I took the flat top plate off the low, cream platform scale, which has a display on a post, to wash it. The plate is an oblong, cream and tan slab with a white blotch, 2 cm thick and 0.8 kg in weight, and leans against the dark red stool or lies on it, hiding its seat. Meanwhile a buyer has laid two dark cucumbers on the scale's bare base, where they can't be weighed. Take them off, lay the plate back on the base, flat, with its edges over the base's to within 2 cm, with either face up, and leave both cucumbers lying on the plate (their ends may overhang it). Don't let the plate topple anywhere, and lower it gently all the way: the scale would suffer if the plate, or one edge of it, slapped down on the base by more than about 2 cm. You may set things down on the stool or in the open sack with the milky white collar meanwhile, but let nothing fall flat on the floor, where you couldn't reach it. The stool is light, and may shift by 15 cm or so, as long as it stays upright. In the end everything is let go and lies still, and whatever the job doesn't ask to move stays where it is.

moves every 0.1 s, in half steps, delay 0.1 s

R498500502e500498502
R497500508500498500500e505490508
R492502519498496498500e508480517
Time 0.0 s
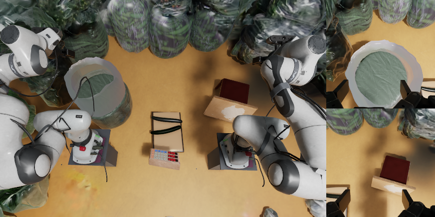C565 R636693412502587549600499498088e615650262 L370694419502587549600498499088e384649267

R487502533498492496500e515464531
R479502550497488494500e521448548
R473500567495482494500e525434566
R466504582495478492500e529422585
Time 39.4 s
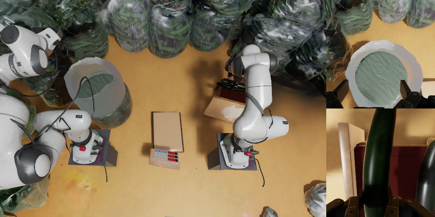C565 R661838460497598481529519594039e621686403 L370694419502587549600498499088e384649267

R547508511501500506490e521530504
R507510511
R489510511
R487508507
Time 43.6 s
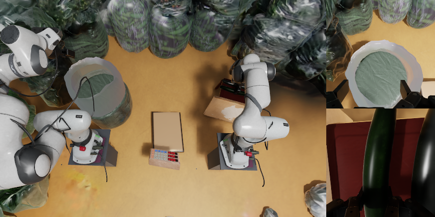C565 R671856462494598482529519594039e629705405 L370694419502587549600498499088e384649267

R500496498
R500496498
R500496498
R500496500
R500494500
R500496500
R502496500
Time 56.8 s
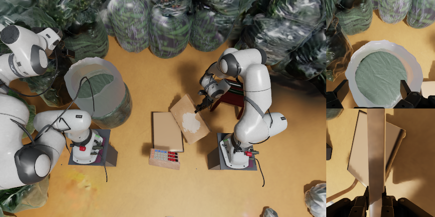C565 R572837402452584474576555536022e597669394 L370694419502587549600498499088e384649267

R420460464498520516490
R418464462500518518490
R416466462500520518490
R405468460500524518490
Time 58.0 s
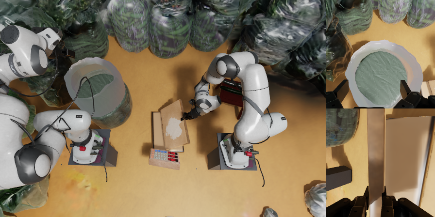C565 R542839385438578490577563509022e592674395 L370694419502587549600498499088e384649267

R404480488504512518490
R421476492504508518490
R430476499504504516490
R438476504504502516490
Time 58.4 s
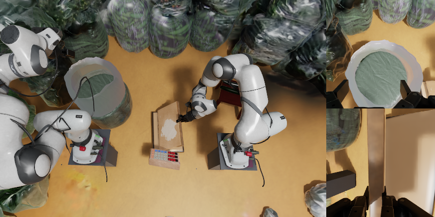C565 R534841382436576493576565504022e588678394 L370694419502587549600498499088e384649267

R441476510505502514490
R443476510505502514490
R442474506503502514490
R442472504503500514490
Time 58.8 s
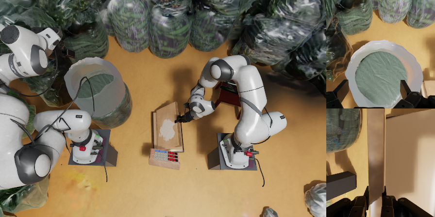C565 R531843382435576494576565504022e586680394 L370694419502587549600498499088e384649267

R444472504503500514490
R446472504503500514490
R450468505503502512490
R456464505503502512490
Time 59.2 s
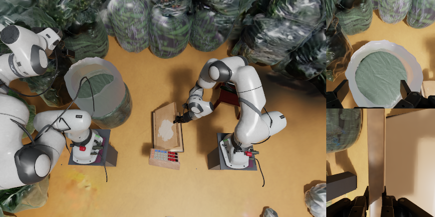C565 R528845382435576494576565504022e585682394 L370694419502587549600498499088e384649267

R458462504503500512490
R462460506503500512490
R462458506503500512490
R464458506503500512490
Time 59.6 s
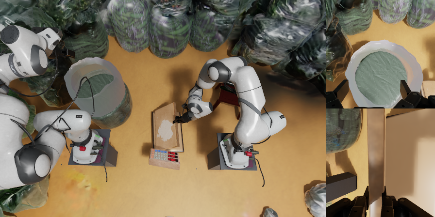C565 R527846382435576494575565504022e584683394 L370694419502587549600498499088e384649267

R468460505503500512490
R479464506503500510490
R491472509503502506490
R503480506
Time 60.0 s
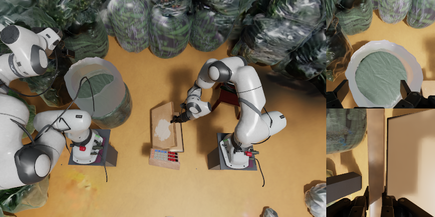C565 R522842382432573495573569505022e584682394 L370694419502587549600498499088e384649267

R508488501
R508496495
R503500494
R499504494
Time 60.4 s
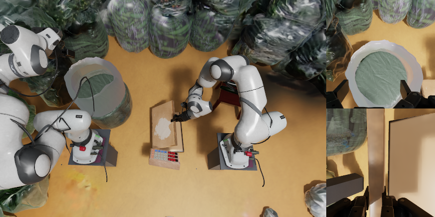C565 R523840383431572496572569504022e586680394 L370694419502587549600498499088e384649267

R496504498
R496504500
R496504500
R496504500
R496504500
R496504502
R498504502
R498504502
R498504500
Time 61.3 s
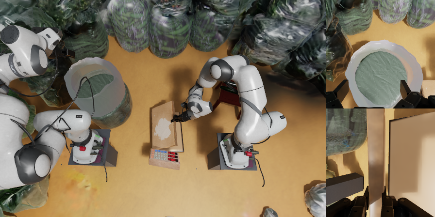C565 R523840382431572496572569504022e586680394 L370694419502587549600498499088e384649267

R500504500
R502506500
R504506500
R504506502
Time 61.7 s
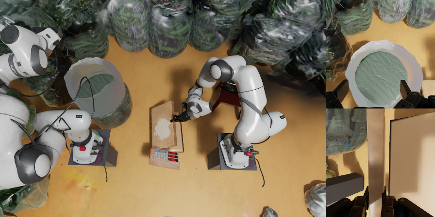C565 R522840382431572496572570505022e585680394 L370694419502587549600498499088e384649267

R504506502
R506524501498498500490
R506542501
R504550502
R502554498
R499546494
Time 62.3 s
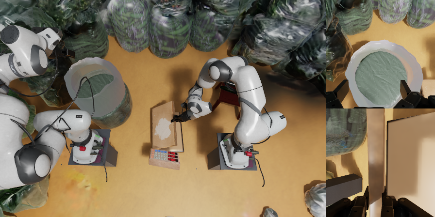C565 R524844383431573496572569504022e585683395 L370694419502587549600498499088e384649267

R497536492
R506532495498494502490
R516532496498494502490
R526534497498496502514
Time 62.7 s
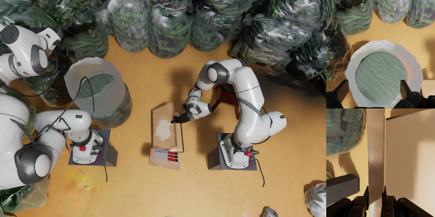C565 R524849383432573495573569504022e584688395 L370694419502587549600498499088e384649267

R532540499498496502511
R542556500500498502516
R550568501498498500510
R552578501498500500510
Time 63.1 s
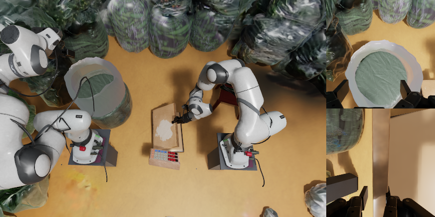C565 R527852383431572495572569505036e585691396 L370694419502587549600498499088e384649267

R552586499500500500505
R548590499500500502510
R546594497500498502505
R532574495
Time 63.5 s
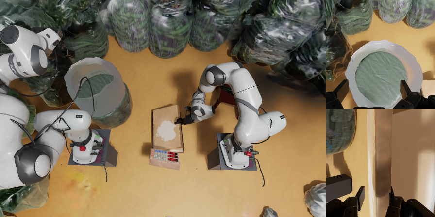C565 R534861384431573496573569504046e586698398 L370694419502587549600498499088e384649267

R526572495500498502506
R519566494500498502506
R516564494500496502505
R515554492
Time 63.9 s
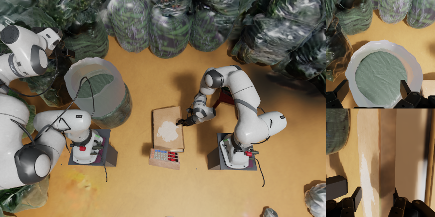C565 R538870384432573496573569503055e587706398 L370694419502587549600498499088e384649267

R509550493500496502518
R505546491500498504518
R503542490500498502516
R507540487500496502506
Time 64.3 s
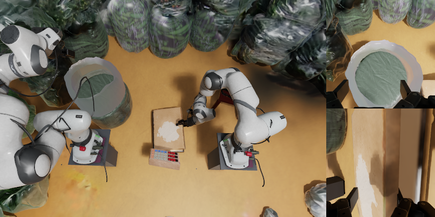C565 R539875385431572496572569504070e587711398 L370694419502587549600498499088e384649267

R509540487
R507538487e493536491
R505538485e491536491
R504532483
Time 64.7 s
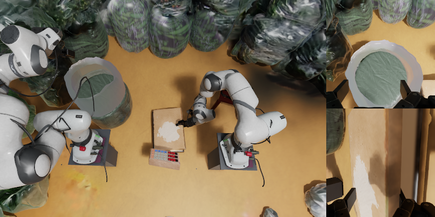C565 R539878386431572497572569504072e587714398 L370694419502587549600498499088e384649267

R504526481
R502520482
R502518482
R500514482
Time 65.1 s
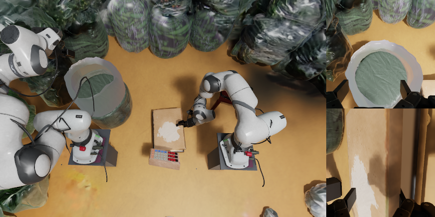C565 R540880386431572497572569505072e587716397 L370694419502587549600498499088e384649267

R500510482
R501506486
R503502492
R504500498
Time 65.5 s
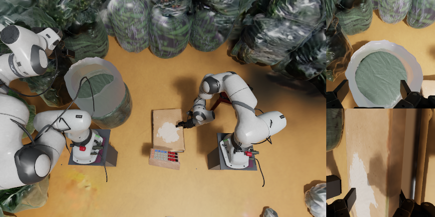C565 R539882384430572496571570506072e586718397 L370694419502587549600498499088e384649267

R504498502
R504498502
R504498502
R504498502
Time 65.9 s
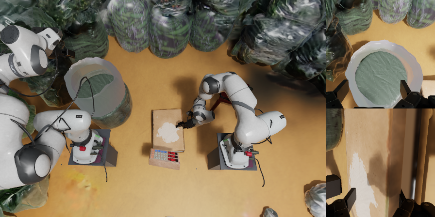C565 R539882383430572495571570505072e586719396 L370694419502587549600498499088e384649267

R504498502
R504498502
R504498502
R504498502
R504498502
R504496502
R502496502
R502496500
R502496500
R500496500
R494512501
R488528499
R488544499
R486560499
R490562501
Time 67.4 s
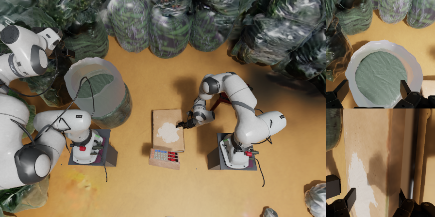C565 R540883384431572495572569505072e586720396 L370694419502587549600498499088e384649267

R492558499
R496546498e482542478
R498534500e480530480
R500528500
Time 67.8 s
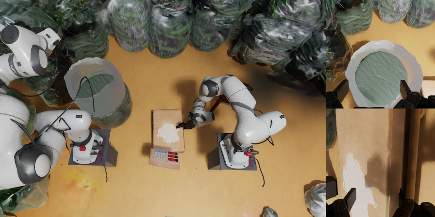C565 R541888384431572495572569505072e586724395 L370694419502587549600498499088e384649267

R502526500
R504528502
R504528502
R506530501
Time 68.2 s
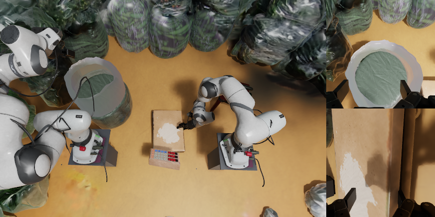C565 R542890384432573495573568505072e585725394 L370694419502587549600498499088e384649267

R504530500
R504528500e490530485
R504526500e490528485
R506522499
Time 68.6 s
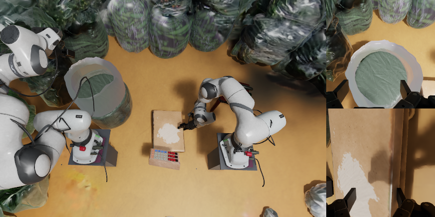C565 R544892384432573495573568505072e585727394 L370694419502587549600498499088e384649267

R512522499
R514522497
R512522495
R509522493
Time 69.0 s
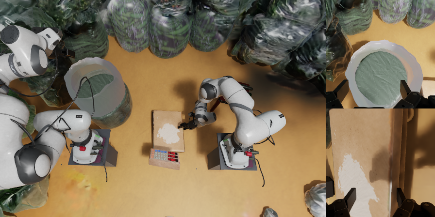C565 R545892385431572496572569505072e585727394 L370694419502587549600498499088e384649267

R505522491
R505522491
R505520493
R502518496
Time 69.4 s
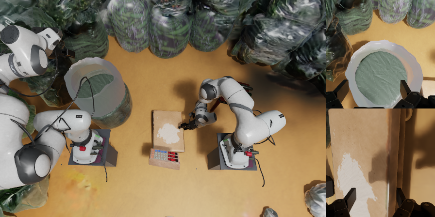C565 R546893384431572495572569505072e585728393 L370694419502587549600498499088e384649267

R500512500
R496506502
R496500504
R498498504
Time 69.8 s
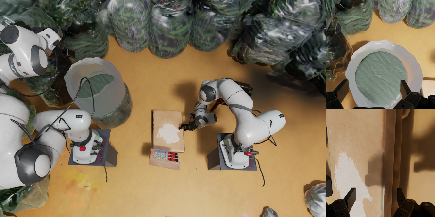C565 R546895384431572495572570505072e585731392 L370694419502587549600498499088e384649267

R500496502
R502496500
R504496500
R502496498
R502496498
R502496498
R502496498
R502496498
R514474499500500498492
R524452502500500500492
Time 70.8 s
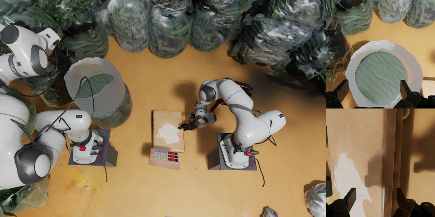C565 R546895384431572495572570505072e585730392 L370694419502587549600498499088e384649267

R528408513500500496494
R525370528501500492500
R514340541503502488500
R505322548504500483500
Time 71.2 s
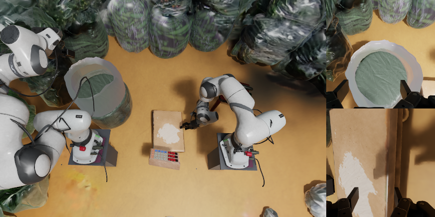C565 R549887385432573494573568504065e584721395 L370694419502587549600498499088e384649267

R504360534503500486500
R499360530502502484500
R498360524500502482500
R498368522500502480500
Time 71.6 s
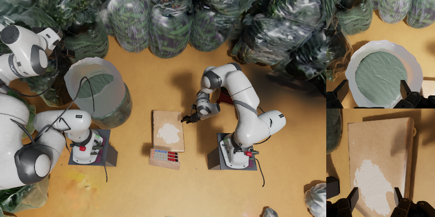C565 R550867392437577495577563506065e583700396 L370694419502587549600498499088e384649267

R495370525502502480500
R494404517503500486500
R497438506501500492500
R500470498
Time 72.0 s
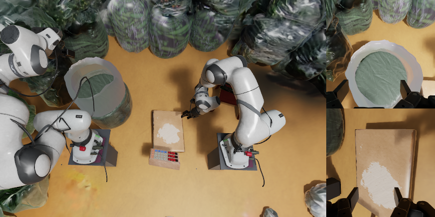C565 R549851396443582496582558506065e582683393 L370694419502587549600498499088e384649267

R503490494
R504498496
hold
R499498506
